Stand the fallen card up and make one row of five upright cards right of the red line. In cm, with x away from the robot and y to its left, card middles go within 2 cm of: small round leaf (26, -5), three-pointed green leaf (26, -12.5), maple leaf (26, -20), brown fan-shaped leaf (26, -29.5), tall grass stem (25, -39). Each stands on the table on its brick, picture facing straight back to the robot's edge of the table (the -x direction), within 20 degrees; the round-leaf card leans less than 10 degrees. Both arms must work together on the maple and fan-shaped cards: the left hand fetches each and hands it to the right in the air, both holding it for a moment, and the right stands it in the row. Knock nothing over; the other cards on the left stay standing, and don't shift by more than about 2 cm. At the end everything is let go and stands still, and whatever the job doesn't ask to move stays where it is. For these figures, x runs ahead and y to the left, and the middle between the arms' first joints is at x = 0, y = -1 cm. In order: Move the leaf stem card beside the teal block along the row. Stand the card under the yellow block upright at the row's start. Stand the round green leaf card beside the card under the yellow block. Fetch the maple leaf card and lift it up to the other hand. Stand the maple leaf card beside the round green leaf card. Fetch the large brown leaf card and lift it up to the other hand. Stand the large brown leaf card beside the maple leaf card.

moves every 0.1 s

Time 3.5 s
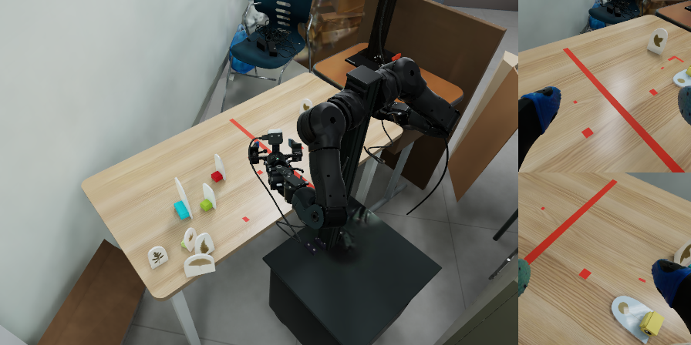C548 R562717520415540535533488594095e640679463 L512707473495520598600496506095e541679377

R511499505499505500500 L495503495499495499500
R522499510498510501500 L489505491498490497500
R544498520497519501500 L478510481496480494492
R559496528495526502500e508481479 L470514475495473492492
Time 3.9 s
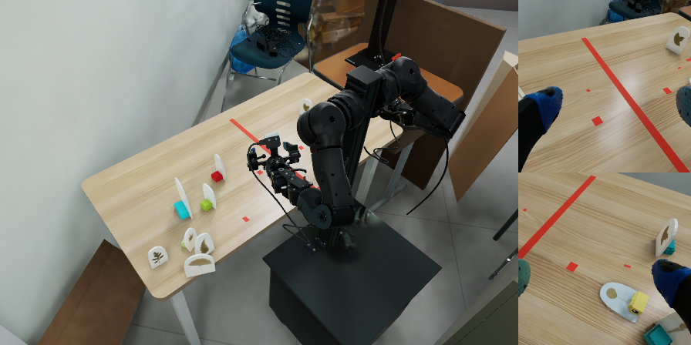C548 R573715525421539547549493587095e642676459 L506710468478525594597491524090e546677377

R568497532494530501500e506481479 L468517470495470491490
R569498531494530500500 L468516470495470491494
R554499522496523500500 L468516469494470491491
R539500515498516499500 L468516470494470491493
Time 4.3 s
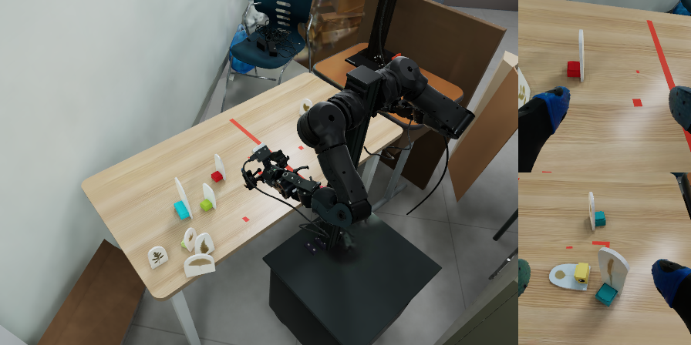C548 R594713536440541569575498566095e643671453 L495716457450536579580485558081e555677379

R519501507498508499500 L468516470495470491490
R509502502499503500500 L468514471495470492494e504513513
R503502499 L467514471495470492491e497516513
R503502499 L469514472495471492494
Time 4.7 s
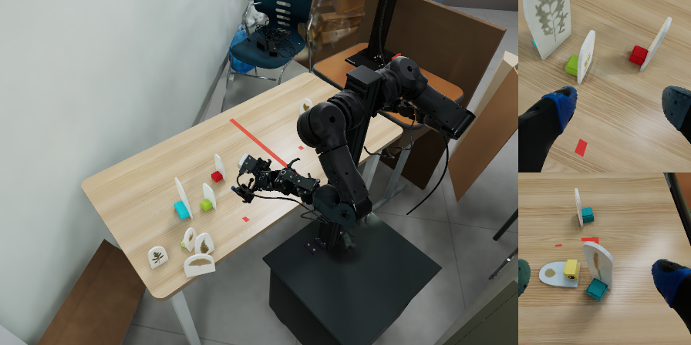C548 R598714537445542572579499561095e643671453 L483723444428550548547484587069e558681384

R501501499 L469515472496471492491
L468516470495470492494
L468516470495470492491
L468515472495470492493
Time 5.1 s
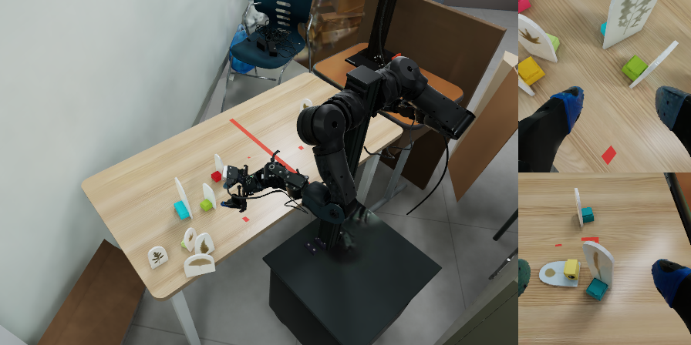C548 R598714537445542572579499561095e643671452 L470731430423564506500490599057e552692395

L468515472495470492490
L467514472495471493493e477526558
Re497504497 L469516472496470492491
Re497504497 L473520475497470490494
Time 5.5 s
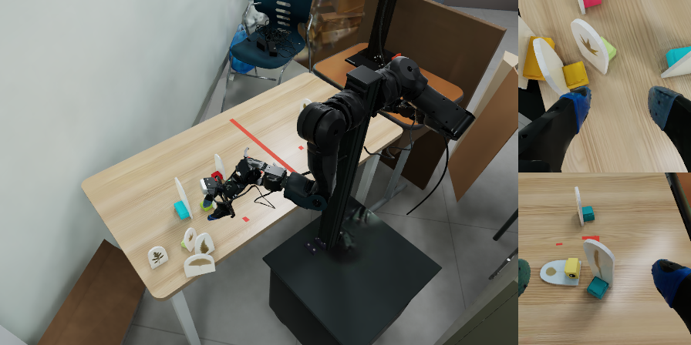C548 R599714537445542572579499561095e642671452 L457736417435570470460502592046e542701413

L478514481498477493494e468504553
L487512490500484495500
L495508497501492497500
L499504500501497499500
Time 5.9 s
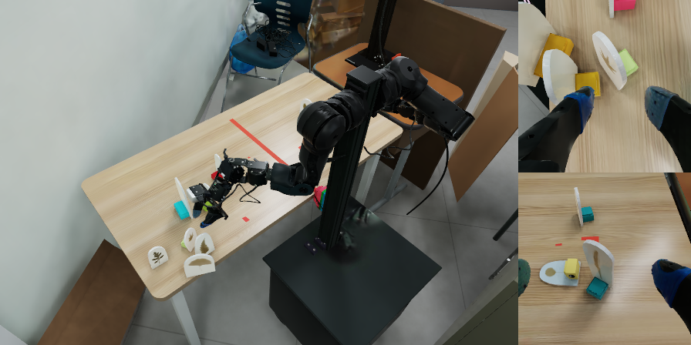C548 R599714537445542572579499561095e642672451 L453740413446573458444507583041e534701426

hold
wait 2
R499505500500505500500
R497509501500510500500
R491518501499518500491
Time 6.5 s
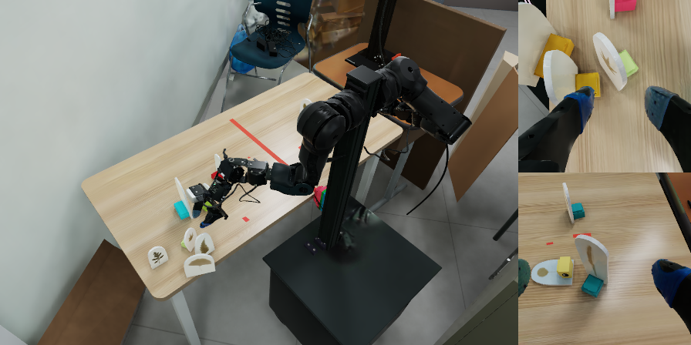C548 R599717538454543578585497552093e638675450 L453740413446573457443506582041e534701426

R485522503500523501491
R481524502500525503488
R482524503501526503492
R487520502500520502493
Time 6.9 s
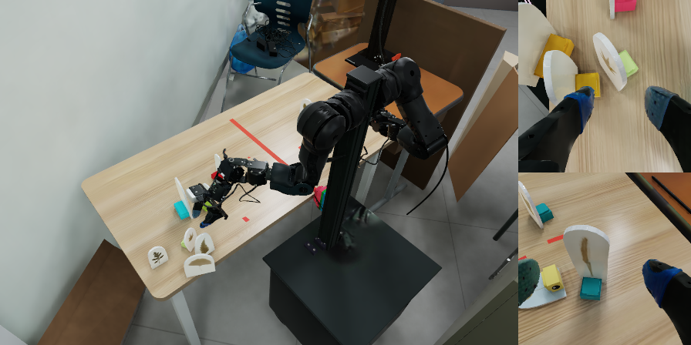C548 R594727539483543589598497520080e625686446 L453740413446573457443506582041e533701426

R489515501499514502500e487512507
R495506501500507501500e501504508
R495502499
hold
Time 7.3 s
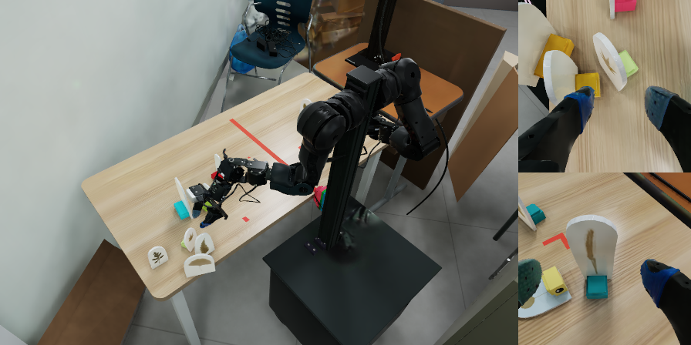C548 R593729539491543590599498510077e622689448 L453740413446573457443506582041e533701426

hold
hold
R499502505
R498504509
R497507515500499500500
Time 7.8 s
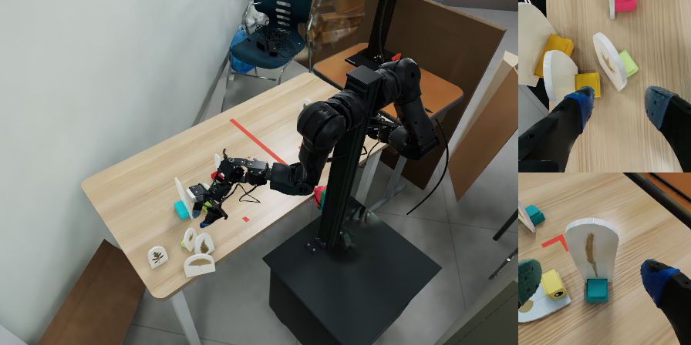C548 R592730542491542590599498511077e622690450 L453740413446573457443506582041e533701426

R497508519e504507523
R497508519e504507523
R496507517
R497506512
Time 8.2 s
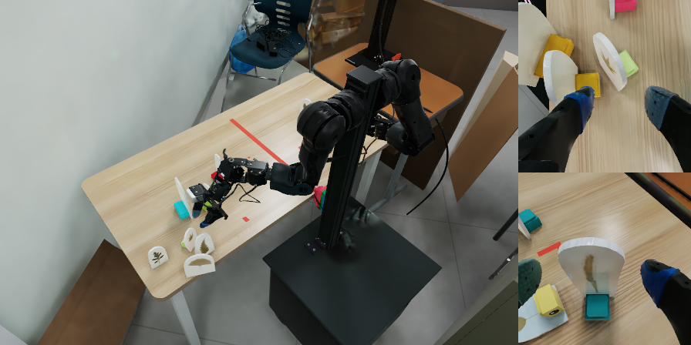C548 R591733548491543590599498511077e623693457 L453740413446573457443506582041e533701426

R499504508
R500502504500500500460
R500501502500499500460
R499500501500499500474
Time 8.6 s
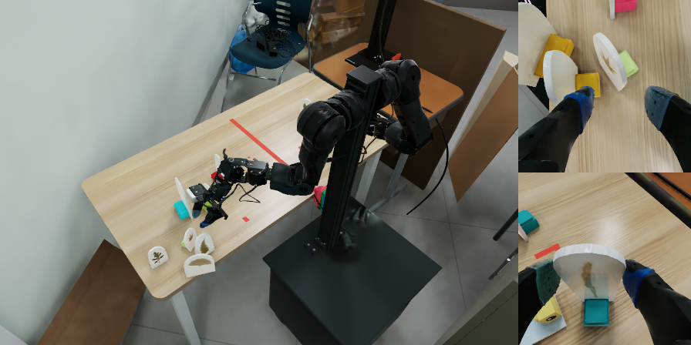C548 R591734550490543590599498511047e622693459 L453740413446573457443506582041e533701426

R500500501500500500491
R500500500500500500491
R500499500500500500491
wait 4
R500493501
R500486501
R507480506501489501490
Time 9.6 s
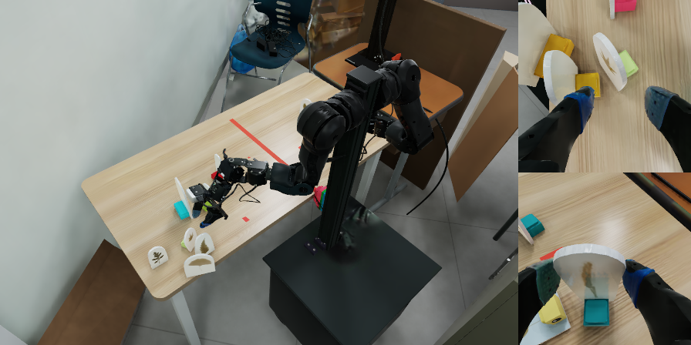C548 R590731550486543589599500516047e625692460 L453740413446573457443506582041e533701426

R516479510501479500490
R526484514501475498490
R525492514501473498490
R526507513500477498490
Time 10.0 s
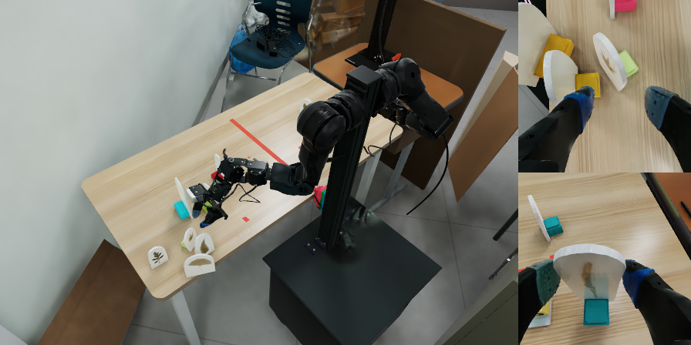C548 R597725555455541579587500550047e637683467 L453740413446573457443506582041e533701426

R525517512499481498490
R516519506499489498490
R508516504500497498490
R500510499
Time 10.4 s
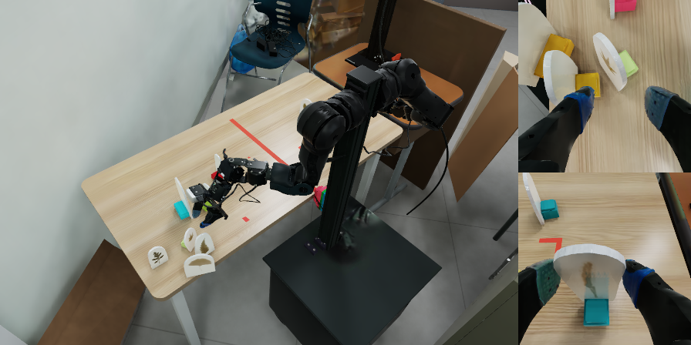C548 R603730558446542573579498561047e639681474 L453740413446573457443506582041e533701426

R500504499
hold
hold
hold
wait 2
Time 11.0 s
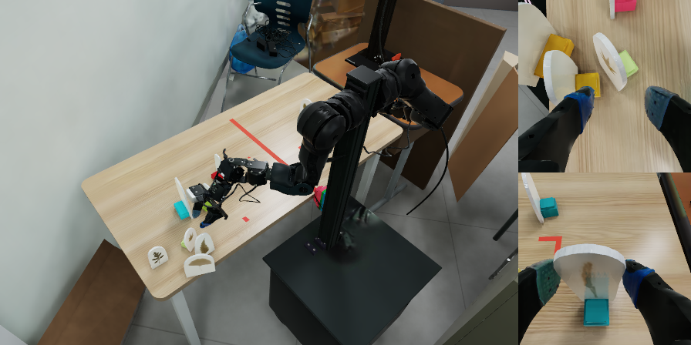C548 R603731558446543572579498561047e639682474 L453740413446573457443506582041e533701426

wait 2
R500504500
R500507500
R500509500
R500509500
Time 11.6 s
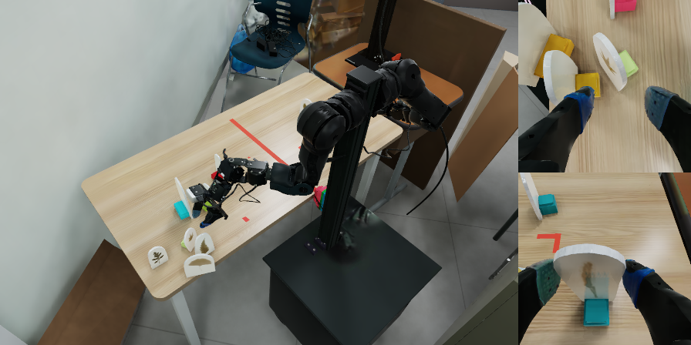C548 R603734558446542573579498561047e638683475 L453740413446573457443506582041e533701426

R500506500499500501514
R500503500499500500512
R500501500499500500508
hold
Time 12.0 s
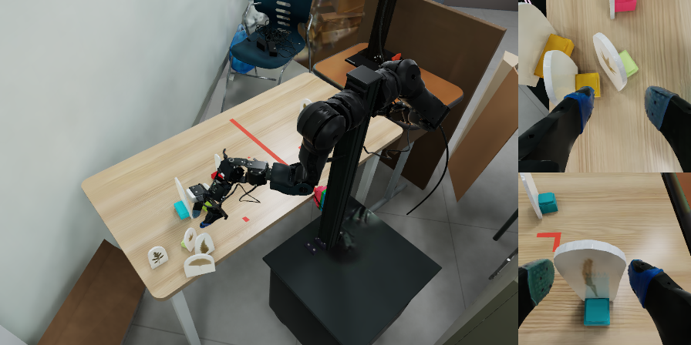C548 R603734558445542572579498561057e638683475 L453740413446573457443506582041e533701426

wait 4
R504498496
R507495491
R512492478498499498500
R514489469498498496500e521473480
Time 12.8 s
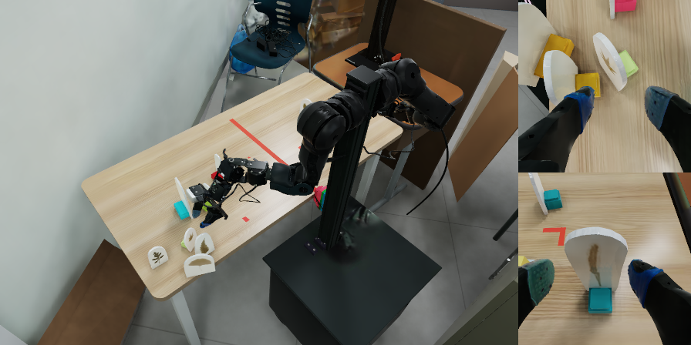C548 R604733554445543571579499561057e640681472 L453740413446573457443506582041e533701426

R497502460492492489500e519473485
R478515455486486482500
R465516457485484481500
R464517457485484480500
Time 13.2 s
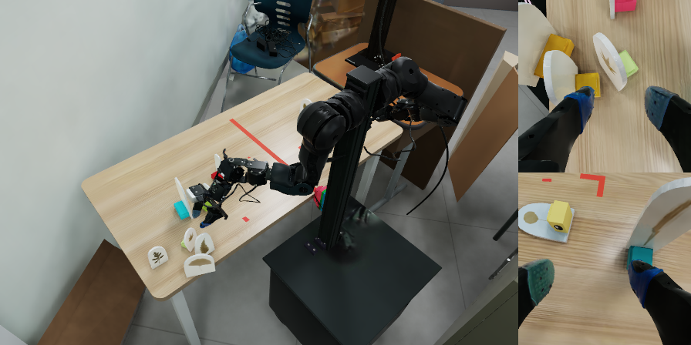C548 R598738536449569551567495574057e645673470 L453740413446573457443506582041e533701426

R465519456485484480500
R464518457485484481500
R465516462486484482500
R465514466488484482500
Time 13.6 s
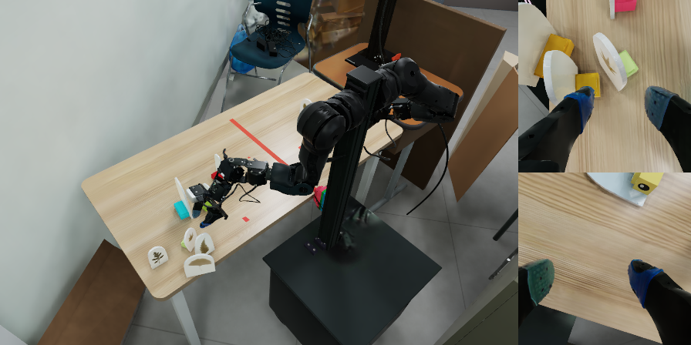C548 R586747518465591523548497587057e643676477 L453740413446573457443506582041e533701426

R470512476491483480500
R471509484493482480500
R476506495496482479500
R480506501497482479500
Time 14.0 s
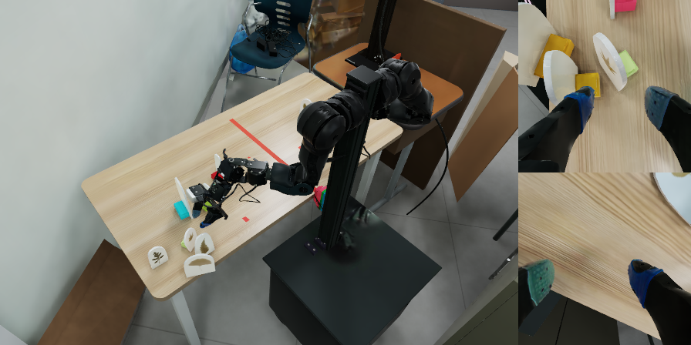C548 R577751512492599507524495597057e630686487 L453740413446573457443506582041e533701426

R484504510499482479500
R487503515501482479500
R491501521503481479500
R494499523504481479500e463489541
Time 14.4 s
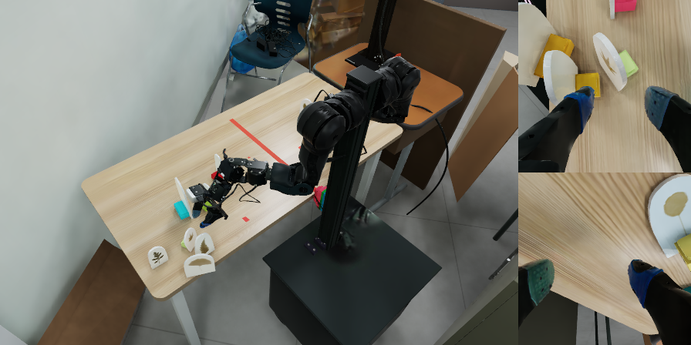C548 R572752517519598508495492600057e614690497 L453740413446573457443506582041e533701426

R496498527505481478500e463474552
R500496533507480477500
R500496535507480477500
R497496531506480478500
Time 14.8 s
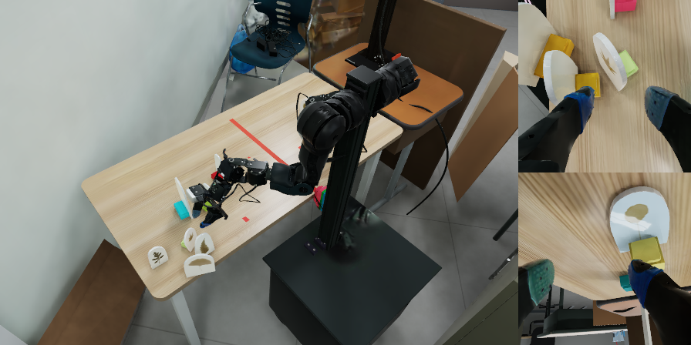C548 R572751526541589521469492595057e600683512 L453740413446573457443506582041e533701426

R497496530506480479500
R498497531506481480500
R499499519503489488500
R501500507501498496500
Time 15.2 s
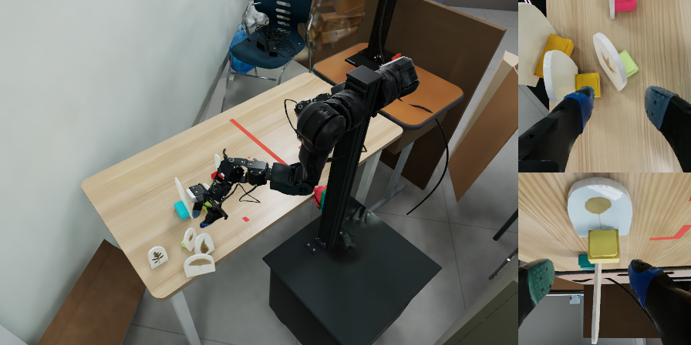C548 R570751536554576537446498584057e587681512 L453740413446573457443506582041e533701426

R501500502
hold
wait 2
R503503504501498498500
R505505507502497496500
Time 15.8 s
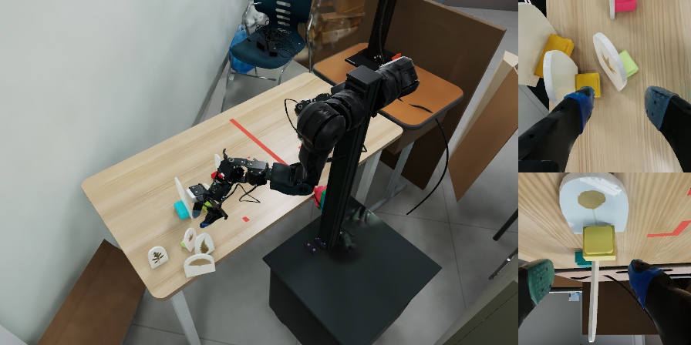C548 R571750538555574539445497583057e587681512 L453740413446573457443506582041e533701426

R508509510502496495500
R511514510501496495500
R513514508500498496500
R513513506e501511490
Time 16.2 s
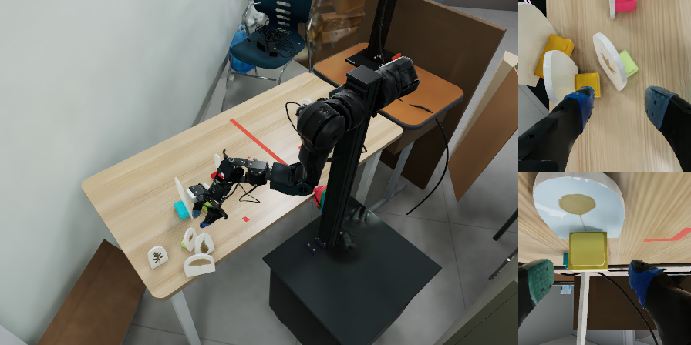C548 R575755543557570543441498580057e585683509 L453740413446573457443506582041e533701426

R509510504e503510490
R508510498
R503506497499500500463
R501502499500500499463
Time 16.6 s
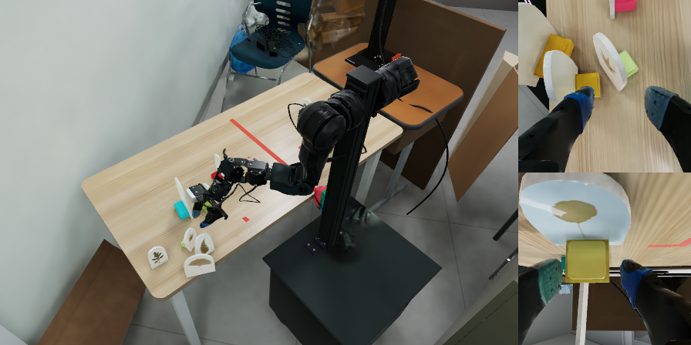C548 R577757544557570543441499581038e586685507 L453740413446573457443506582041e533701426

R500501499500500500476
R500501498500500500490
R500501498500500500490
R500502498499499500490
R501501499
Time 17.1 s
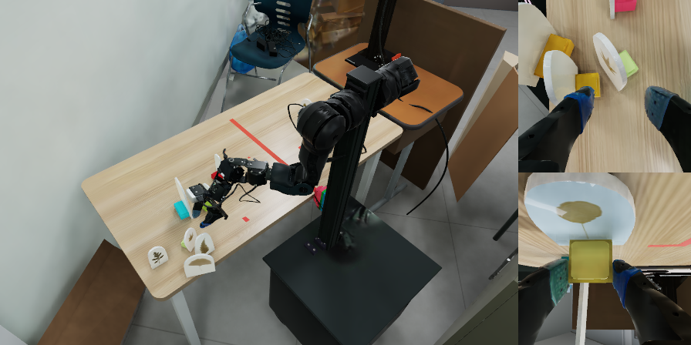C548 R577757544558570543441499581031e586685507 L453740413446573457443506582041e533701426

R500501499
hold
hold
R501495499
R500489499500501501490
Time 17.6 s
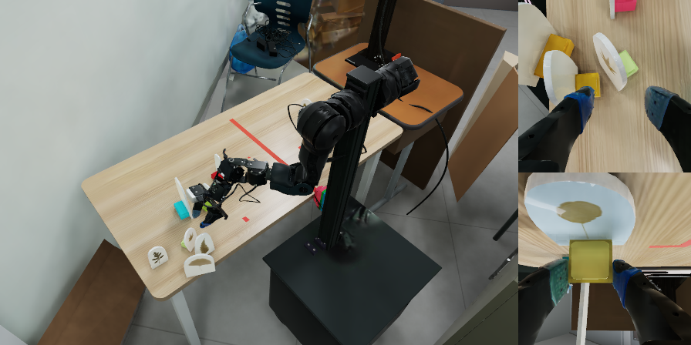C548 R577756543557570542441500580031e588685508 L453740413446573457443506582041e533701426

R496481500502504510490
R492477501504506519490
R491483502506508525490
R489491500506509528490
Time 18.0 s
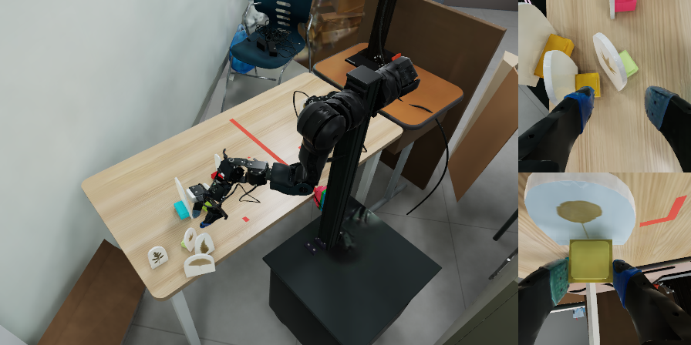C548 R575750543542581542451481585031e600682512 L453740413446573457443506582041e533701426

R489495499505509529490
R490494500506510528490
R490494498506510528490
R489495496505510528490
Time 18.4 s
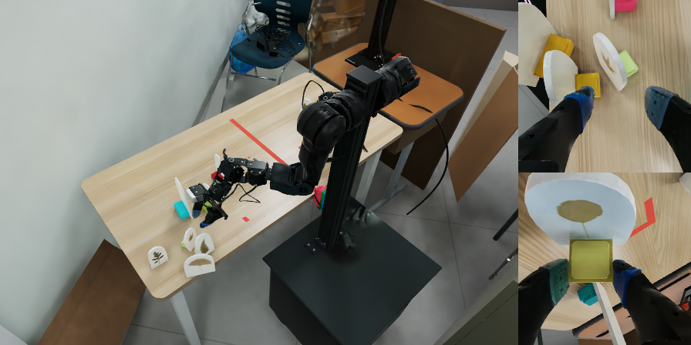C548 R570749542513589545477459588031e613680511 L453740413446573457443506582041e533701426

R488496492504511528490
R486496490504513527490
R483498484502513527490e517508483
R480499480501514527490e514511480
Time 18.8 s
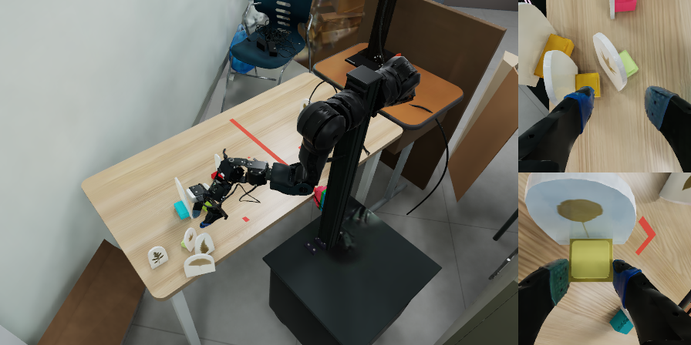C548 R564748537487586549511452587031e621681506 L453740413446573457443506582041e533701426

R478501472498516526490
R473502466497515525490
R469504458494516525490
R468506453492517525490
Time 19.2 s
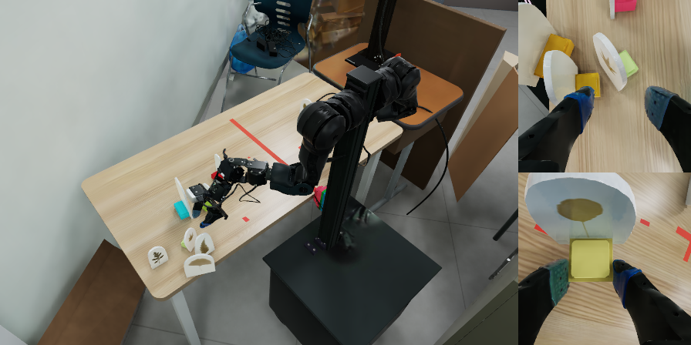C548 R553749524468580551546466582031e621688495 L453740413446573457443506582041e533701426

R466506450491517524490e490529448
R467506450491517523490e486527438
R474515458492517520490
R481523467494514516490
